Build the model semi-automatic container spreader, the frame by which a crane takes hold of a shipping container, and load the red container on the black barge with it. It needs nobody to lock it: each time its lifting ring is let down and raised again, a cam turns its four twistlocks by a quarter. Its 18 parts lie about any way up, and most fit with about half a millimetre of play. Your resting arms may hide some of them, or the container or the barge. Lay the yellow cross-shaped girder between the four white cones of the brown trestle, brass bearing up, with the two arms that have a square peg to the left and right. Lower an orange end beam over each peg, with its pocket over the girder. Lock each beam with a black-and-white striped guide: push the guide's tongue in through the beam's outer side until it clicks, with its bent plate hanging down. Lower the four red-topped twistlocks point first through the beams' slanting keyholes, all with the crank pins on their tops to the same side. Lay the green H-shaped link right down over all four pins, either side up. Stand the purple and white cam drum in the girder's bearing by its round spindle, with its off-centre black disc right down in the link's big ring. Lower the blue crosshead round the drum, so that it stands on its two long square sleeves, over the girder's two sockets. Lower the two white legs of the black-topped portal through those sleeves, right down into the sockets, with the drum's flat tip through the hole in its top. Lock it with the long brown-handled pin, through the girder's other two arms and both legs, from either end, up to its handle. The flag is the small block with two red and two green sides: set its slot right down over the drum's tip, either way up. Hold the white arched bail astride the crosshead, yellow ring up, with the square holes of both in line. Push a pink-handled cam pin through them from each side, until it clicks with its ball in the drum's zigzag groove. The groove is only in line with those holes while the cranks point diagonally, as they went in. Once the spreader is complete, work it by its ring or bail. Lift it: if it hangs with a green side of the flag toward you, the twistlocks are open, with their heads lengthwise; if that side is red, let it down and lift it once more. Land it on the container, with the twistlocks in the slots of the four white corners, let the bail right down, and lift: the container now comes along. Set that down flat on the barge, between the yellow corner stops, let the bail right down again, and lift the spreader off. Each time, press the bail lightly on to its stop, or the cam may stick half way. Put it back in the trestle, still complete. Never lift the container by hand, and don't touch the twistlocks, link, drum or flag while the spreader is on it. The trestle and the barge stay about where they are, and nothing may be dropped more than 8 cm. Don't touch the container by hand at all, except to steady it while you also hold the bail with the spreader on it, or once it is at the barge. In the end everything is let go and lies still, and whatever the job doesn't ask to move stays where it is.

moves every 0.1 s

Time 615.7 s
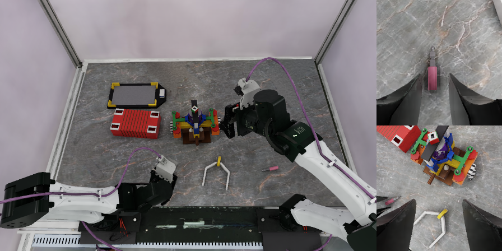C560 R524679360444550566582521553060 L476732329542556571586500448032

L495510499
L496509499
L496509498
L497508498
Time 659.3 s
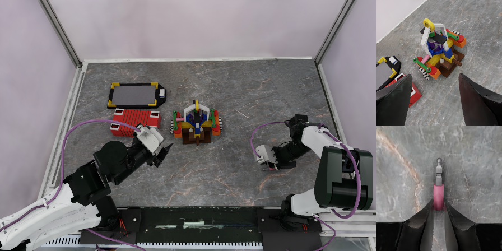C560 R573737341459591494484500599011 L476673343566517573568526432059

R500500499500500500490
R500500499500500500490
R500500500500500500490
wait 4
R499491492496500500490
R498483485492500501490
R496467493493502501490
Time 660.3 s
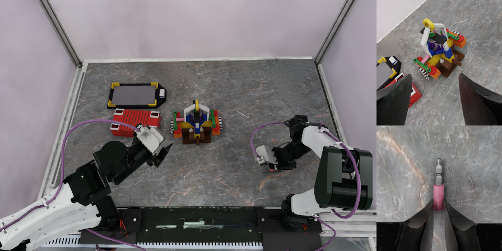C560 R573736339458590490485504599011 L476673343566517573568526432059

R494451506496503501490
R486445536501504500490
R478446553503505501490
R468456560501506502490
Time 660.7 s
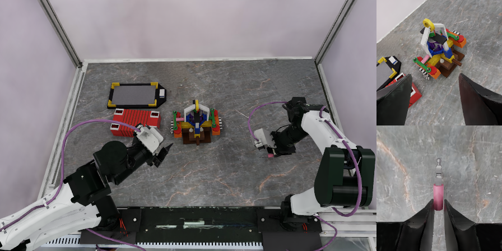C560 R568722351458591494486500599011 L476673343566517573568526432059

R462465560498507503490
R456471555497508503490
R450471553497508503490
R443472554500508505490
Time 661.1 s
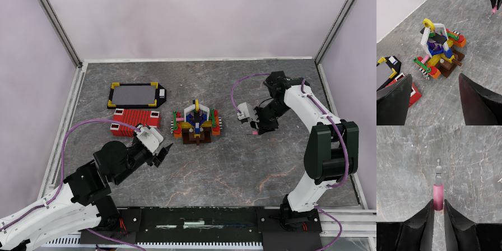C560 R556715368456590494488501599011 L476673343566517573568526432059

R438473557502508506490
R436481551503508507490
R435488546503509507490
R451498530502509505490
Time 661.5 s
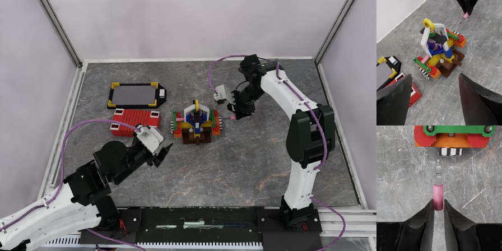C560 R535712383452588496493500600011 L476673343566517573568526432059

R465503523503509504490
R482506511501508502490
R490508504499507500490
R495507502499505500490
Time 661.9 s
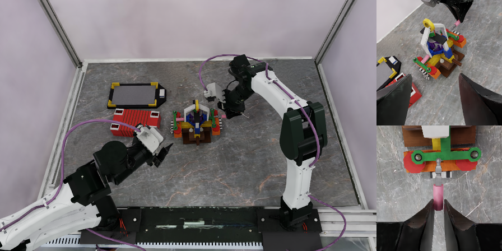C560 R529714385451587498500503600011 L476673343566517573568526432059

R496506502
R498502505
R498500507
R498499507
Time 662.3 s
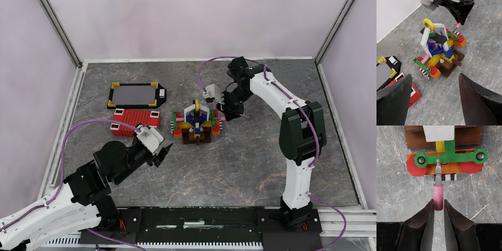C560 R528715384451587497501505600011 L476673343566517573568526432059

R498499507
R499499506
R499499505
R500499504
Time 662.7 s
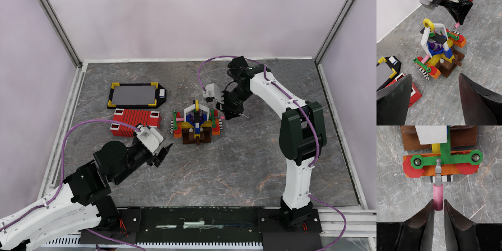C560 R528715385451587498502503600011 L476673343566517573568526432059

R500500502
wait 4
R500501501
R498502501
R496501500500499500490
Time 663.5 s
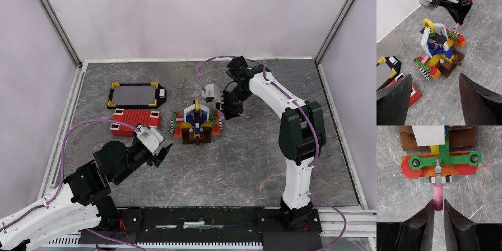C560 R528716385451587499502502600011 L476673343566517573568526432059

R493501500
R493499500500498500490
R493498501
R495497503
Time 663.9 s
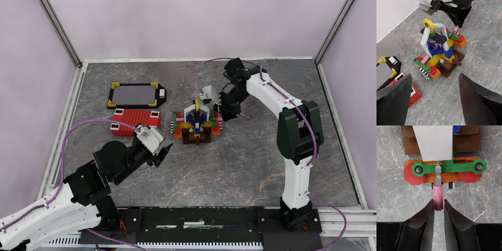C560 R525717385451587497500504600011 L476673343566517573568526432059

R497495503
R499494503
R499494503
R499494503
R499494503
R499495503
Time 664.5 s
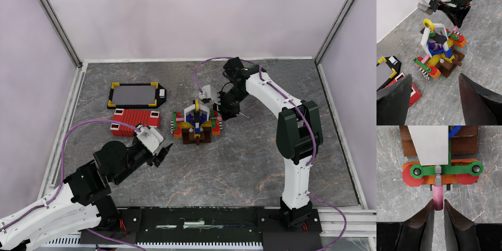C560 R525717385451587498500503600011 L476673343566517573568526432059

R500497501
hold
R501500498
R501500498
R501500498
R501500498
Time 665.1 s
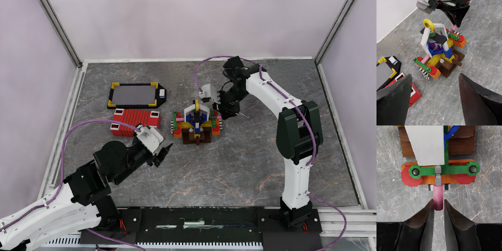C560 R525716386451587498500502600012 L476673343566517573568526432059

hold
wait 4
R499499500
R498499501
R495499501501499500490
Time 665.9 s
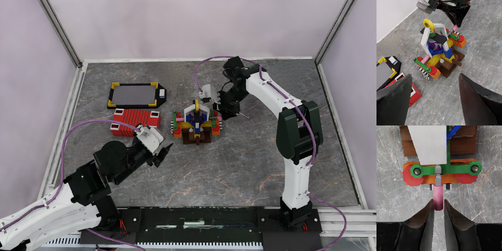C560 R525716385451587498500503600012 L476673343566517573568526432059

R492498502502498500490
R492499502
R491500502502497500490
R491501502
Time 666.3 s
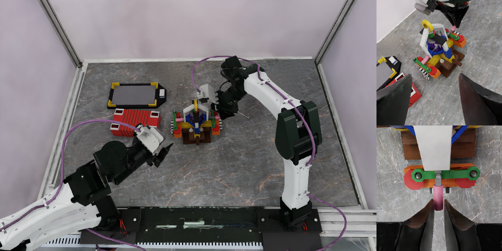C560 R523715385451587498498501600012 L476673343566517573568526432059

R492501502
R491501502501498501490
R492501503
R494501503
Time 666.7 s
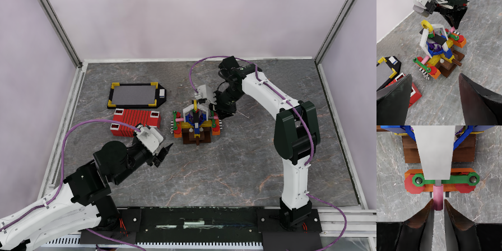C560 R521715385451587498497501600012 L476673343566517573568526432059

R495501503
R495501502
R495501502
R496501502
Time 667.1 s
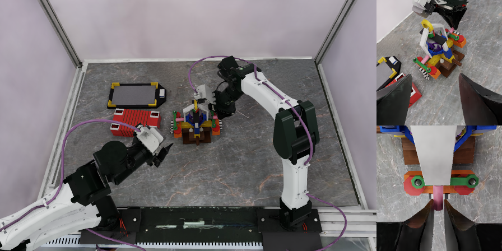C560 R521715386451587497496501600012 L476673343566517573568526432059

R497500502
R498500502
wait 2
R496500501501499500490
R493500501
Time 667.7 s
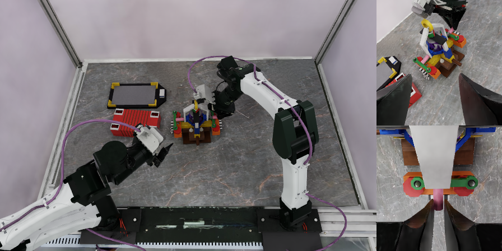C560 R520715386451587497496501600012 L476673343566517573568526432059

R493500501
R492500500501498500490
R492500500
R492500500501497500490
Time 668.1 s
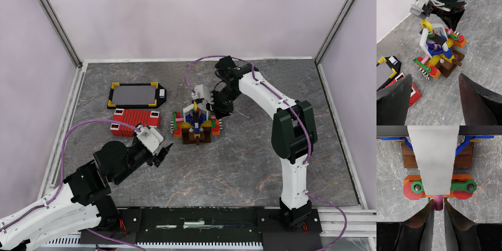C560 R519715386451587497495500600012 L476673343566517573568526432059

R490500500501497500490
R489501500501497501490
R493500500
R496500500
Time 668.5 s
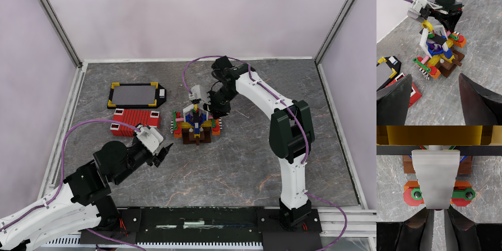C560 R516715386451587497493500600012 L476673343566517573568526432059

R498500500
R498500500
R498500500
R498500500
R498500500
R498500500
R498500500
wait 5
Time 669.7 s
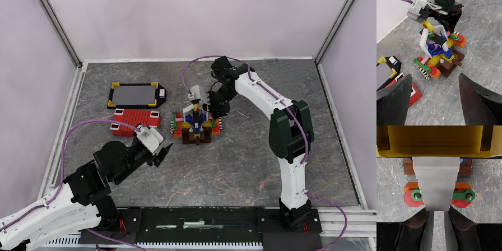C560 R516715386451587497493500600012 L476673343566517573568526432059

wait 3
R500500500500500500529 L499500500
R500500500500500500529 L497500501500500499500
R501500500500500500526 L498500501
R503500500
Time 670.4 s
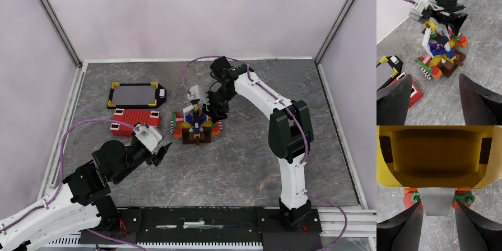C560 R515716386450587497492500600040 L475672344566516574569526433059

R508494502502502499500 L501502498
R512488504503503500500 L502502498
R518473511509507502500 L502502498
R522459517515510503500 L502502498
R510437507528515505521 L501502498
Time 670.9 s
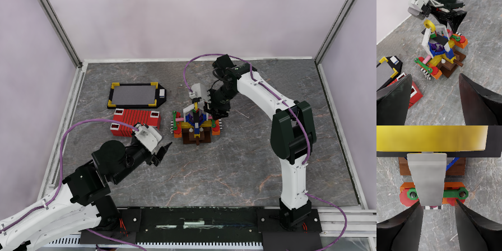C560 R516712388448585503495493600042 L475672344566516574569526432059

R496421495538520506521 L501502498
R475421470542524511515 L502502498
R455424456543524518500 L502503499
R458437447537526528500 L501504500
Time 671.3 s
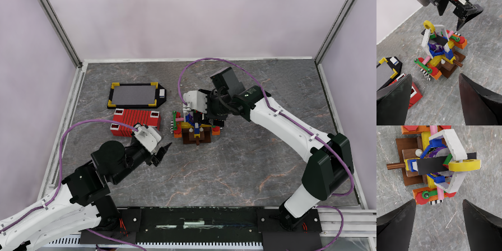C560 R509693376444576533504462593060 L475672344566515573569525432059

R469445447530529537500 L501503500
R488451450522530545500 L499507500499499502500
R498450451516528551500 L498510500497498503500
R508455456509524552500 L498510505492493502479
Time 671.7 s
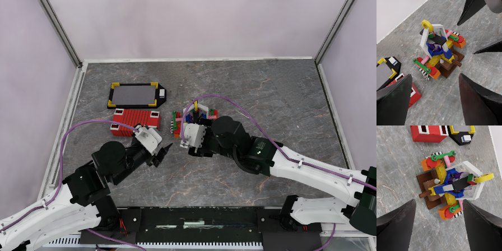C560 R499684349429542556532448579060 L476672343567516573568525432056

R513461460504521551500 L498509510487488501479
R516478473500516539500 L502504520481480500484
R518493481497513528500 L505496528477473498500
R515497496497511518500 L511490537477465495500
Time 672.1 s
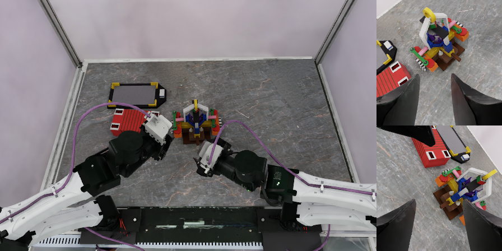C560 R501680335422518560550460577060 L480675349555531577577516439038

R513497503498511512500 L514492543477459494500
R509494507499510509500 L519501548480455494500
R508495508499509507500 L521505550484452495500
R508497508499508506500 L522511549490454496500
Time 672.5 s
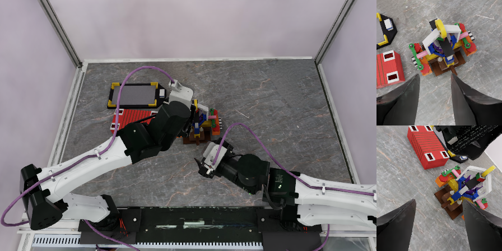C560 R502680335424515563555463575060 L492676364525548584595504469038

R508498507499507506500 L521515547495457497500
R508498506499506505500 L517513538500466497500
R506498505500505503500 L515507532503474497500
R504497503500503502500 L504498519504483498500
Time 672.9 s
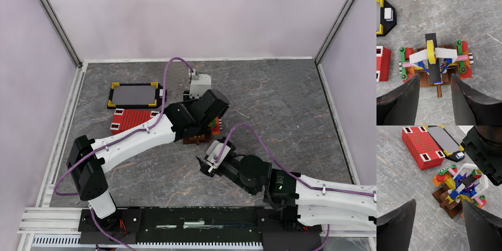C560 R503679336426513566559466573060 L501683375504552585600501495038

R502498502 L497491510505488498500
L491489504504492500500
L490489502504494501500
L490490502503495502500
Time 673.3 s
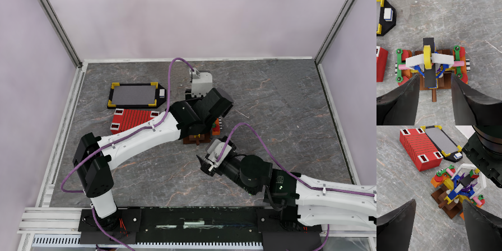C560 R504679337427512568561467572060 L503683378500550586600499501038

L491490502503495502500
L492491502503496502500
L494493501502497501500
L496498500
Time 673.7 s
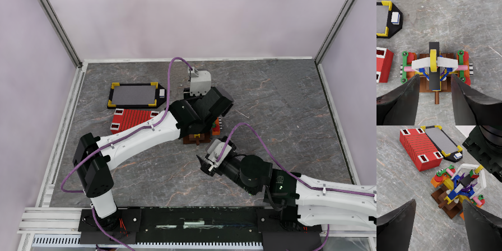C560 R504679337427512568561467572060 L501681378496548588600500505038

L498499499
hold
hold
hold
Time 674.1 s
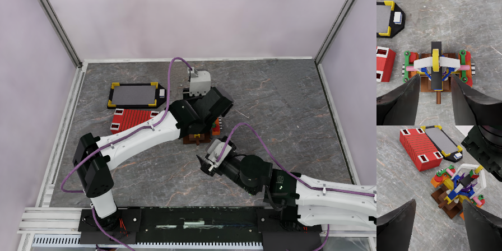C560 R504679337427512568561467572060 L500681378495548588600501506038

hold
hold
L503501508501501498500
L505503515501501496500
L505507519501501496500
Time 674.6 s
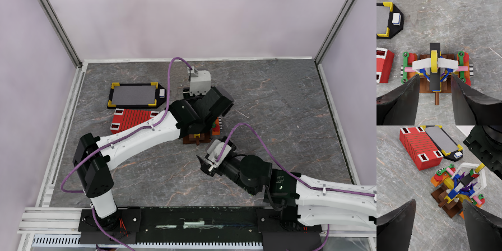C560 R504679337427512568561467572060 L501680378495547588600500505038

L504512522500501496500
L502519523
L503524520498502500500
L503527516497503501500
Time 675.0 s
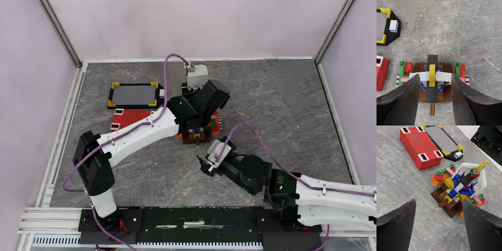C560 R504679337427513567561466572060 L501680384496545589600494507038

L502528512497503503500
L501527511496503503500
L500525510496502503500
L498526508496502503500
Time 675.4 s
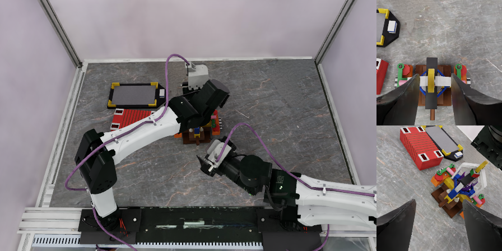C560 R504679337427513567561466572060 L501682387496545589600495507038

L496526506495502504500
L496525504495502504500
L497523504495502504500
L498522503495502504500
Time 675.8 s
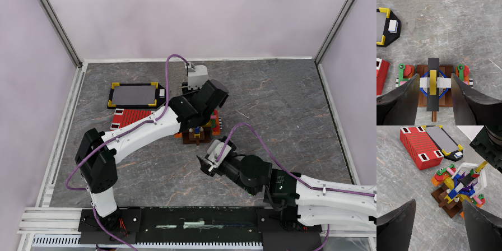C560 R504679337427513567561466572060 L500683387495546589600496507038

L498522503495502504500
L498521503495502504500
L498520503496502503500
L498520502496502503500
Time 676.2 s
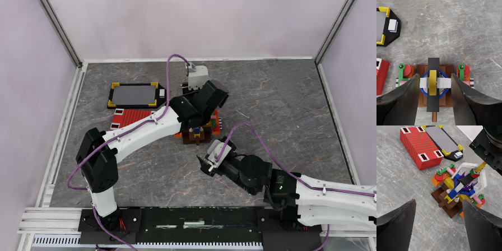C560 R504679337427513567561466572060 L500685387495547588600497507038

L498518502496502503500
L500513501497502502500
L502505501
hold
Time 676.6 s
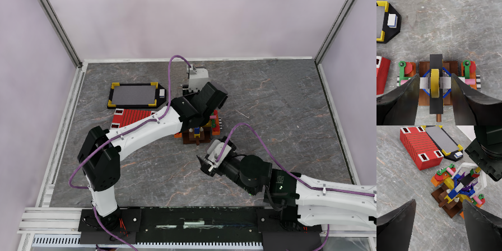C560 R504679337427513567561466572060 L500689388495550586600501505038

L501498501
L500498500
L499498500
L499498500
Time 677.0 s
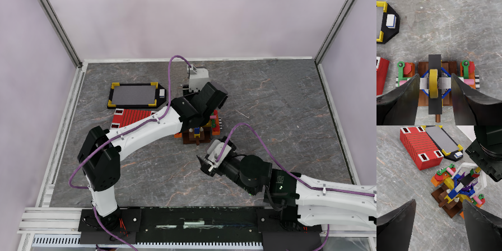C560 R504679337427513567561466572060 L500690388496550587600500505038

L499498500
L499498500
L499498500
L499498500
L499498500
L499498500501499499462
L499498500501499499462
L499498500501499499475
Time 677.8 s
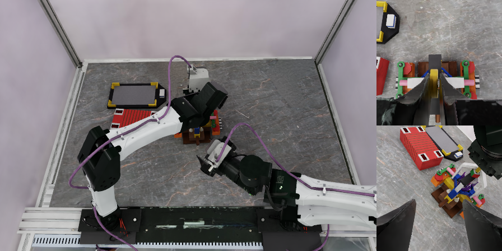C560 R504679337427513567561466572060 L500690388496550587600500505009

L499498500501500500492
L499498500501500500492
L499498500500500500492
L499498500
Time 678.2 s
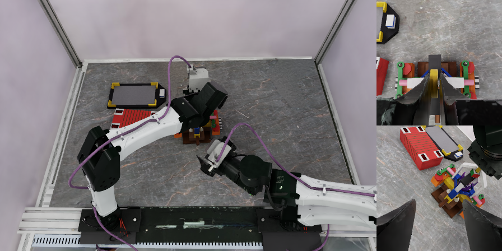C560 R504679337427513567561466572060 L500690388496550587600500505009

L499498500
L499498500
L499498500
L499498500
L499498500
L499498500
L499498500
L499498500
L499498500
L499498500
L500498500
L500498500
L501498499
L501498499
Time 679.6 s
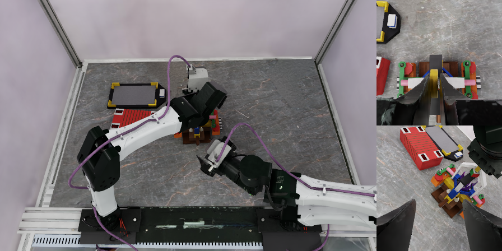C560 R504679337427513567561466572060 L500690388495550586600500505009

L499495496499500502492
L497493493497501504492
L498487494498501503492
L499483495
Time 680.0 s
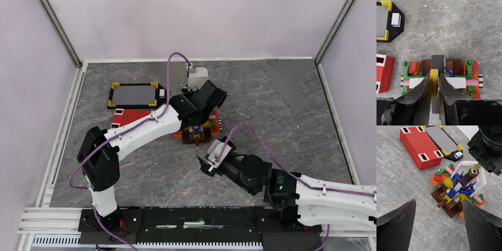C560 R504679337427513567561466572060 L498688387494552585600503505009

L501479497
L502477497
L502477498
L502479498
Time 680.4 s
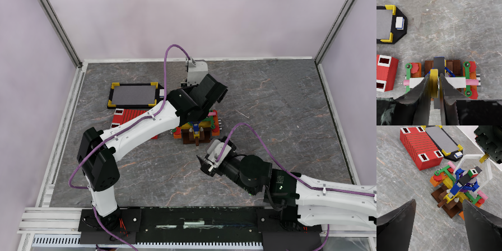C560 R504679337427513567561467572060 L498681387494552585600503505009

L506476501502500498492
L509475503504500496492
L512478505505500495492
L512479507506500494492
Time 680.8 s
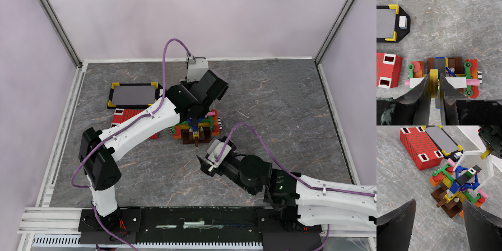C560 R504679337427513567561467572060 L497679386493554584600506504009

L512480507507500494492
L512480507507500494492
L511480507507499494492
L512480507507499494492
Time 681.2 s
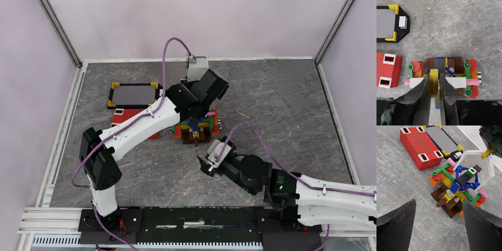C560 R504679337427513567561467572060 L498678386494554584600505504009

L511481507507499494492
L508485505506499495492
L505489505505499496492
L504491505505499497492
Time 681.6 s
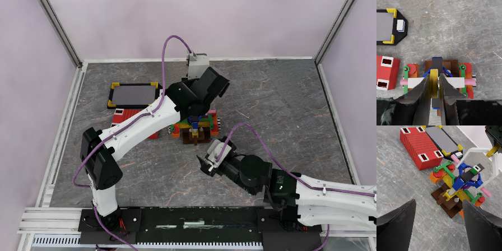C560 R504679337427513567561467572060 L499676387495553585600503504009

L504492504505499497492
L502493504504499498492
L500495503503499499492
L497497502
